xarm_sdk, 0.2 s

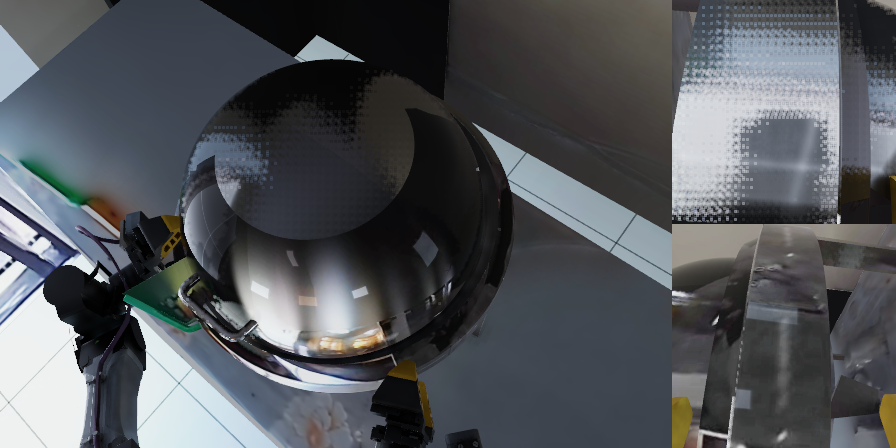R 405 164 227, 99 15 -4, -2 -14 -99, 92. L 468 536 239, 87 -50 0, 4 8 100, 93. Camera 276 107 995, 35 29 -89, 41 -90 -13
right.set_servo_cartesian([404.9, 164.3, 227.0, -92.6, -7.8, -81.0])
right.set_gripper_position(844)
left.set_servo_cartesian([468.3, 536.5, 239.4, 89.9, 5.1, 60.2])
left.set_gripper_position(849)

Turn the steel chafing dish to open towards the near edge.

right.set_servo_cartesian([382.9, 138.9, 236.9, -91.5, -0.9, -82.1])
right.set_gripper_position(850)
left.set_servo_cartesian([453.0, 575.7, 240.5, 90.3, 2.2, 63.4])
